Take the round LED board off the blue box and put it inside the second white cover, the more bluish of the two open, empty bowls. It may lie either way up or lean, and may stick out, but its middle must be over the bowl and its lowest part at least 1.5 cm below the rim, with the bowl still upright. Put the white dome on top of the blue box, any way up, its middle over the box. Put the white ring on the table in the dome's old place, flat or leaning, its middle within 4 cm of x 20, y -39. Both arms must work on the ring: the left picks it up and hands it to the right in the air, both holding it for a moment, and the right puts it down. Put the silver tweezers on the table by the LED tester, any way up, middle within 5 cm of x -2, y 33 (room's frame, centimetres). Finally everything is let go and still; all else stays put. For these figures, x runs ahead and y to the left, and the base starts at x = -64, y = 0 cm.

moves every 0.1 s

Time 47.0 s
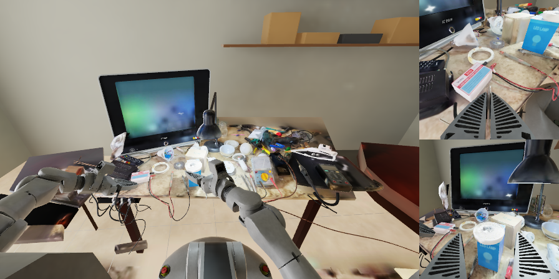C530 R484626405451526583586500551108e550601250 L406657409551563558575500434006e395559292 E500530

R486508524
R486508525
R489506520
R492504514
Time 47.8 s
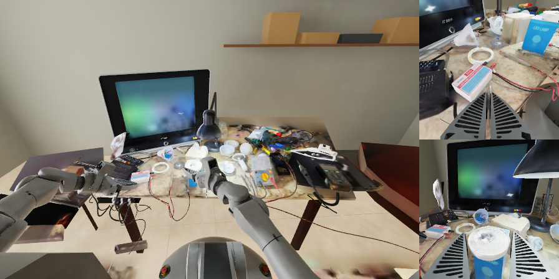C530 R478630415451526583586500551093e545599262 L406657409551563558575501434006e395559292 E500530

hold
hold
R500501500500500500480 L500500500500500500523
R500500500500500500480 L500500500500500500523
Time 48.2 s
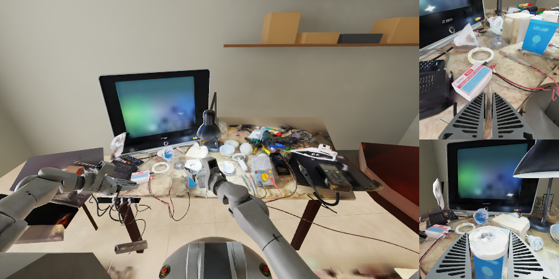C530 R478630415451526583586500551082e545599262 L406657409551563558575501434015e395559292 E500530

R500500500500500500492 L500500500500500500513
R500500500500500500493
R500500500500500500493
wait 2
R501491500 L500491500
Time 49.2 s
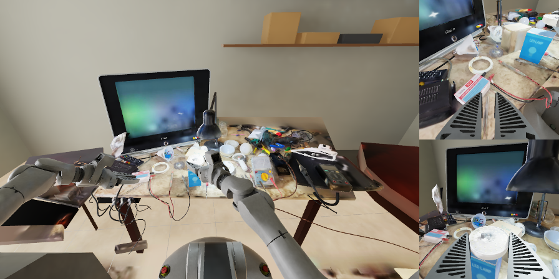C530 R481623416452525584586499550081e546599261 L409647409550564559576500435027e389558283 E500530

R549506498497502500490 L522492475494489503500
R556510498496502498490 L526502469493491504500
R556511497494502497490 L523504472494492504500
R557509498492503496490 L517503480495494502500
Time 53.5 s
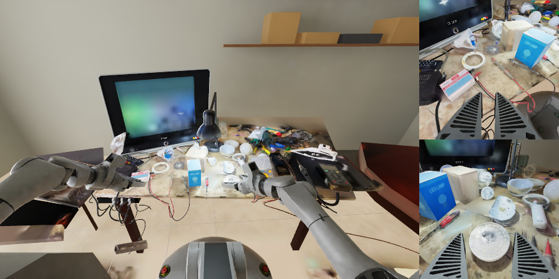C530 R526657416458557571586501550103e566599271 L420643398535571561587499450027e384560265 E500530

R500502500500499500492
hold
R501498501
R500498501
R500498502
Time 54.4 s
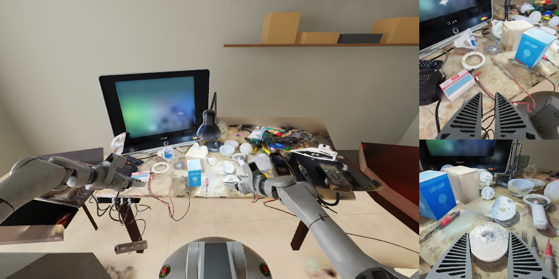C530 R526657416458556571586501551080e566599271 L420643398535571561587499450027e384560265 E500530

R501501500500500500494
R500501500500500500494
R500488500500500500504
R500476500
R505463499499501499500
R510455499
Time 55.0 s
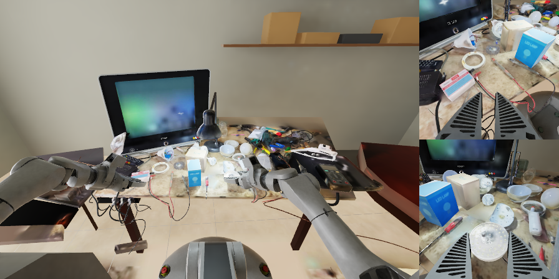C530 R526647415458557571586500551080e568598272 L420643398535571561587499450027e384560265 E500530

R516457500497502499500
R522464500496503498500
R519473501497503498500
R513480501
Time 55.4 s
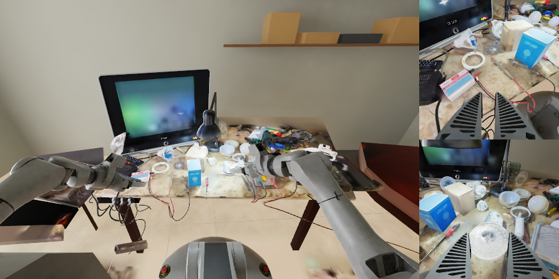C530 R533635415462561569588500548080e571597276 L420643398535571561587499450027e384560265 E500530

R506489500
R503495501
R501498501
R502498501
R502498500
R502499500
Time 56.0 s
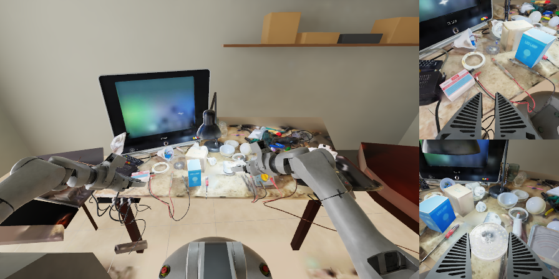C530 R534633415462562569588500548080e571596277 L420643398535571561587499450027e384560265 E500530

R501499500
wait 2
B506499501
B511499501
B516499500
B520499500
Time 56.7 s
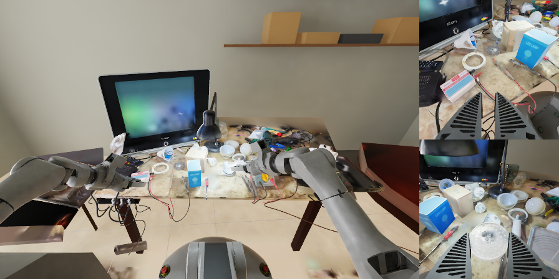C530 R534632415462561569588500548080e572596277 L420643398535571561587499450027e384560265 E500530

B522499500
B522499500
B522499501
B522499501
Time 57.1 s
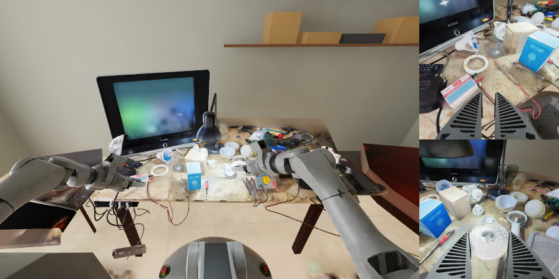C530 R538628413463561569588500547080e575592275 L424639397535571561587499450027e387556264 E500530

B522499500
B522500500
B522500501
B522500500
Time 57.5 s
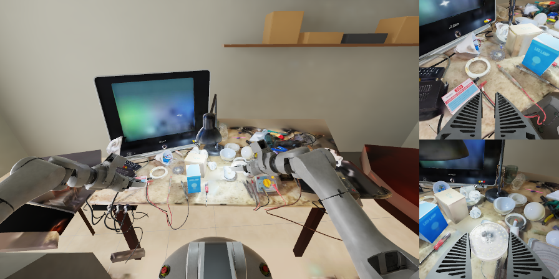C530 R535632419462561569588500548080e572596281 L420643402535571561587499451027e385560269 E500530

B522500500
B522500501
B522500501
B522501500
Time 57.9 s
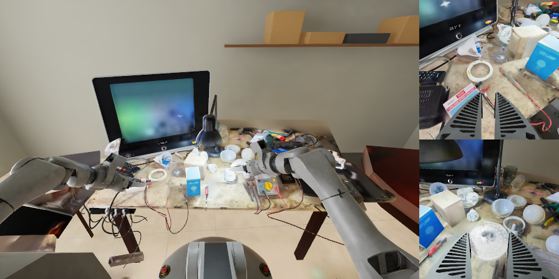C530 R536631414462561569588500548080e573595276 L421642397535571561587499451027e386559264 E500530

B522501500
B522501500
B522501500
B522501501
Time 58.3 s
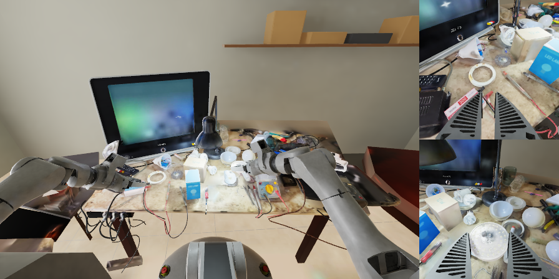C530 R534632415462561569587500549080e572596277 L420643397535571561587499451027e385560264 E500530

B522501500
B522501501
B522502500
B522502500
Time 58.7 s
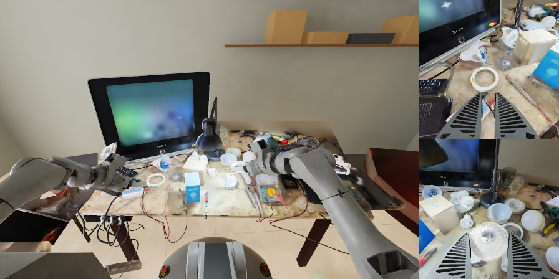C530 R537634414462561569588500548080e574598276 L423645397535571561587499451027e387562264 E500530

B523502501
B523502501
B523501500
B522501500
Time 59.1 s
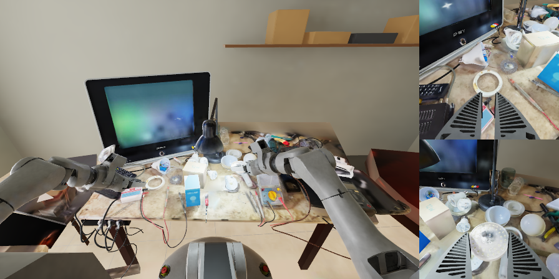C530 R537633413461561569587500549080e576597275 L423644395534571561587499452027e389561262 E500530

B522501500
B522501500
B522502501
B522502501
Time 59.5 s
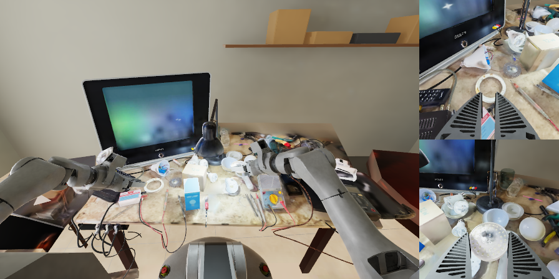C530 R536632412462561569587500548080e575596274 L422643394535571561587499451027e387560261 E500530

B522502500
B522502500
B522501500
B522501500
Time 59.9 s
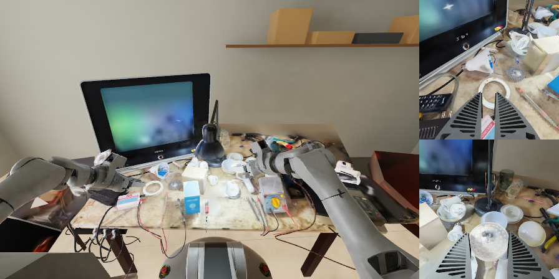C530 R535632413462561569588500548080e573596275 L421643396535571561587499451027e386560262 E500530

B522501501
B522501501
B522502500
B522502500
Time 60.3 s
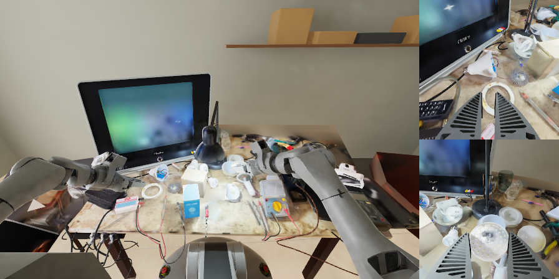C530 R536632415462561569588500548080e573596277 L421643399535571561587499451027e385560266 E500530

B522502501
B522502500
B518501500
B513501500
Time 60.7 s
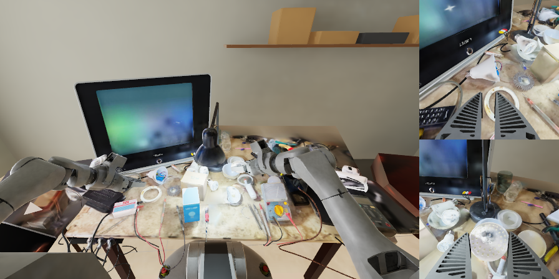C530 R536633415462561569588500548080e573596277 L421644398535571561587499451027e386560265 E500530

B508501500
hold
hold
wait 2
R496501506496498498500
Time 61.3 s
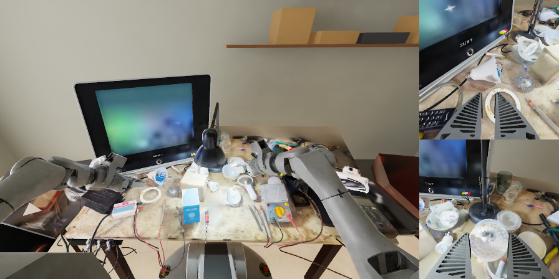C530 R537632412461561569587500549080e576596275 L423643394534571561587499451027e388560261 E500530

R493502511493496496500
R489499521490493493500
R487499527488491490500
R493497530489492491500
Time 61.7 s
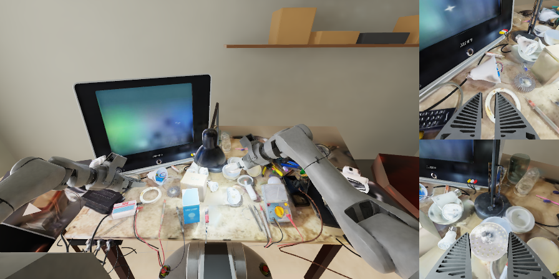C530 R530637417461577551581501559080e576584295 L423643395534571561587499451027e388560261 E500530

R496497530491494492500
R498508522493497493500
R497513517495499495500
R496516509497499496500
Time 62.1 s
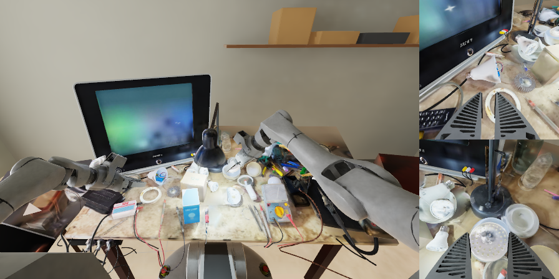C530 R530644423467585540579501562079e570572310 L423643395534571561587499451027e388560261 E500530

R496512507498499497500
R497506505
R498499504
R499499502
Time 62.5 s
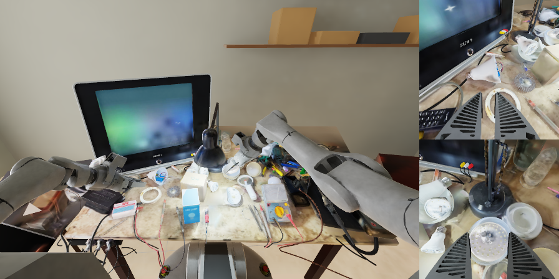C530 R529646424468587539579501562079e567569312 L423643395534571561587499451027e388560261 E500530

R499499502
R499499502
R499499502
R499499502
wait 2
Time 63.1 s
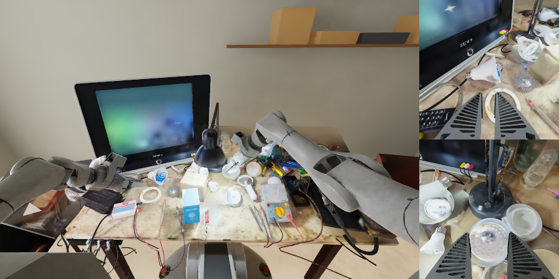C530 R529646424468586539578501562079e567569312 L423643395534571561587499451027e388560261 E500530

hold
hold
R500500500500500500515
R500500500500500500515
R500500500500500500511
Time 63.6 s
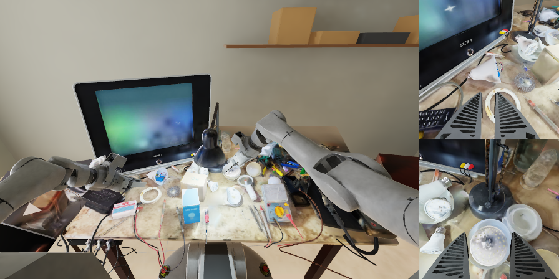C530 R529646425468586539578501562092e567569312 L423643395534571561587499451027e388560261 E500530

hold
hold
hold
hold
R501489499
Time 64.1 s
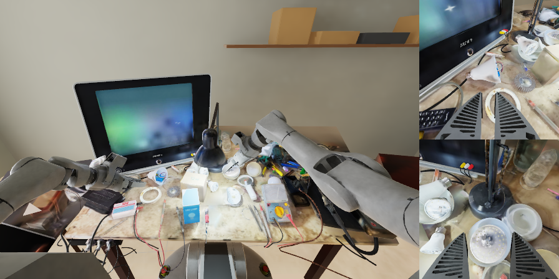C530 R529646425468586539578501562093e567569312 L423643395534571561587499451027e388560261 E500530

R502478498
R512474494500499499500
R520475491499498499500
R538484486498495498487
